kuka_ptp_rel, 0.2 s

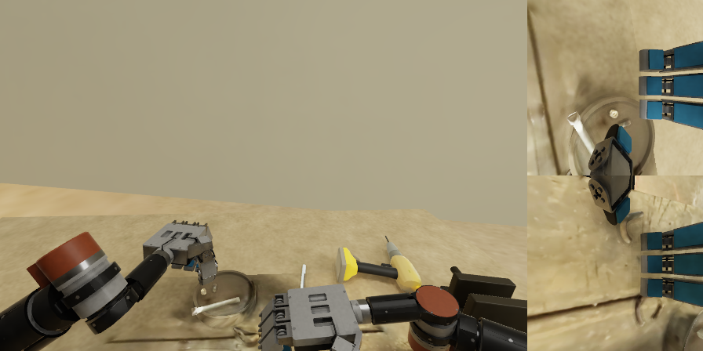R joints 155 -78 11 68 -34 35 -90, 428 -75 16, 2 -5 -100, -55 -83 3, 30, tips -99 -65 136, -97 -107 133, -71 -124 130, -45 -139 126. L joints -150 -83 -34 97 11 -72 126, 633 155 80, -3 0 -100, 92 40 -2, 22, tips -99 69 133, -92 104 129, -65 117 125, -37 128 117. Torso joints 515. Base. Camera 113 0 547, 94 0 -35, 0 -100 0

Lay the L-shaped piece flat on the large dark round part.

R: PTP_REL {A1 -0.68, A2 -1.19, A3 1.59, A4 -2.07, A5 -1.56, A6 2.08, A7 0.16}
R: GRIP(31.1)
L: GRIP(24.8)
